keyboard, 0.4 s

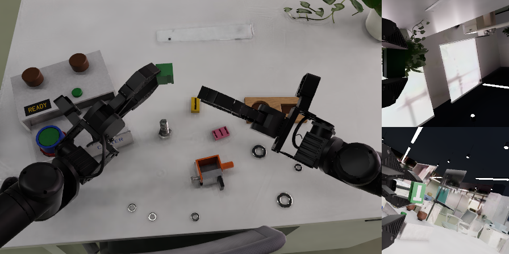R 27 591 393, -91 -7 42, 13 89 44, 67. L -80 577 437, 69 -17 70, 2 -97 -26, 48. Camera 767, 0 88 47, 100 0 0

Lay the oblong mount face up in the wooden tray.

R> a12 r4 w9 k5 e6 j6 L> r2 w1 x45
